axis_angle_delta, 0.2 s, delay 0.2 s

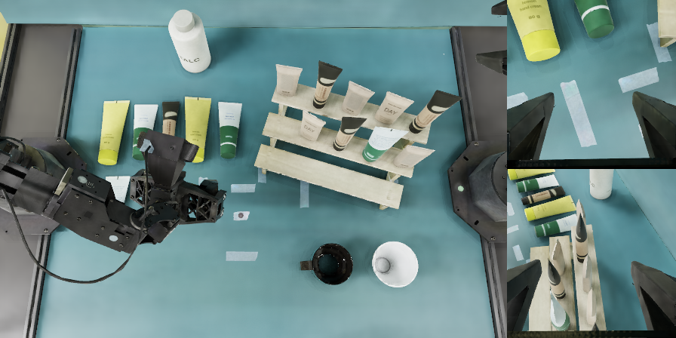R 90 -254 404, 33 80 -50, 92 -39 0, 62. L -7 121 113, 55 -25 -79, -27 -96 11, 56. Camera -173 -2 778, 27 3 -96, 2 -100 -3

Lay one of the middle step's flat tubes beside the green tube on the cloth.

right position: 0.0 0.0 0.0; rotation: -0.83 0.51 0.22 0.1
left position: 0.9 -5.5 1.9; rotation: -0.31 -0.90 -0.30 14.8; gripper: 5.6
